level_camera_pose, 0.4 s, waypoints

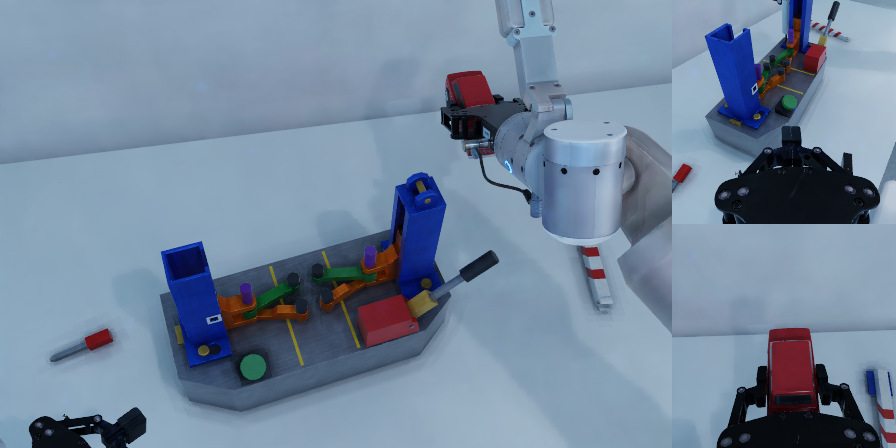R 153 596 538, -14 57 81, 99 0 16, 44. L -162 574 183, 67 27 69, 71 -1 -70, 0. Camera 731, 0 84 55, 100 0 0
R538649384486557581599500516044 L459644296567527569571499430000

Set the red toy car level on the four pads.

R507624368481555581597500523000 L459644296568527569571499430000
